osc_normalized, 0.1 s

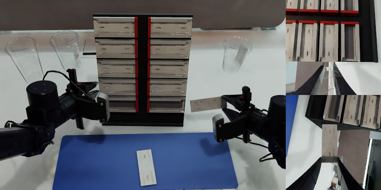R 487 -221 96, 81 45 -37, 33 17 93, 38. L 522 141 128, 81 -51 -30, -35 0 -94, 24. Camera 8 10 708, 64 0 -77, -1 -100 -1

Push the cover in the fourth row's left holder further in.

[-0.001, 0.017, -0.001, 0.000, 0.000, 0.000, 0.39, -0.027, 0.014, 0.007, -0.050, 0.048, 0.078, 0.47]
